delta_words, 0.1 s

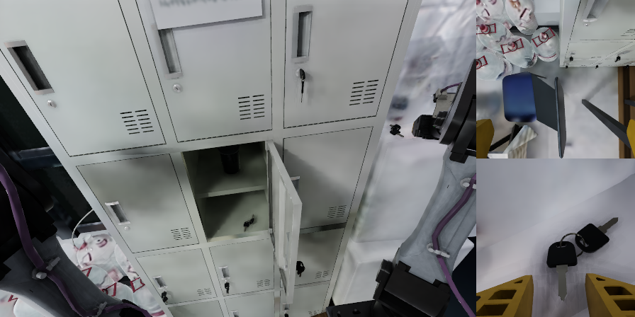R 559 350 601, 34 47 82, 92 1 -39, 33. L -513 299 283, -3 89 46, 100 -1 9, 93. Camera 727, -6 56 83, 100 10 0

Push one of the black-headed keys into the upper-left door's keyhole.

R right 2 down 2 away 2 cw 2 close 1 L right 0
